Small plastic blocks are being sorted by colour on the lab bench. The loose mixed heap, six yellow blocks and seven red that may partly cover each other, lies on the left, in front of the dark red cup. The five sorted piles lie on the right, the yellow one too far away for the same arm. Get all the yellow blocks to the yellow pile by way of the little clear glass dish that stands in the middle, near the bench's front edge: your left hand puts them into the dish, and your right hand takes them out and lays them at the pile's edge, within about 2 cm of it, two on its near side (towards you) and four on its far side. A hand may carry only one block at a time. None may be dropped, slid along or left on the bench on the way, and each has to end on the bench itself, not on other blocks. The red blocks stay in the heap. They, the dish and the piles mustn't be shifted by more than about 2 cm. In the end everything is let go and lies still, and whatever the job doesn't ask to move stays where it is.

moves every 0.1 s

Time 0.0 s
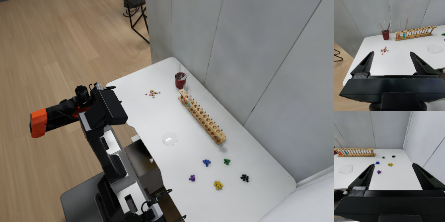C556 R509705282588507547548494412097 L430711422588515544543511410097

L503494503496499506460
L506488506493498513460
L510484509490497517460
L513487512489497519460
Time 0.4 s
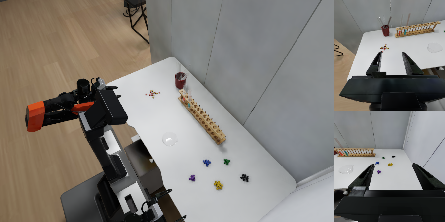C556 R509705282588507547548494412097 L432706424584531545544510411046

L517490515489497520470
L521492515489498519485
L523497517488498519500
L524500519488497519500
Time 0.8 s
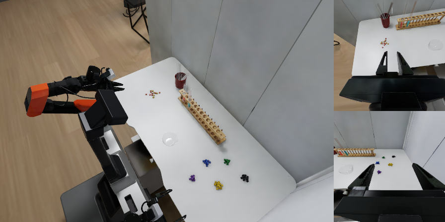C556 R509705282588507547548494412097 L438703428576551541543508410024

L525504525489495520500
L528506523488497519500
L529512524488498519500
L529516525488497519500
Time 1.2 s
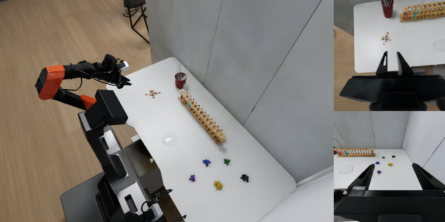C556 R509705282588507547548494412097 L447702436560571536546506411024

L529522526488497519500
L529526527488497519500
L527532528487497519500
L527535528487497519500
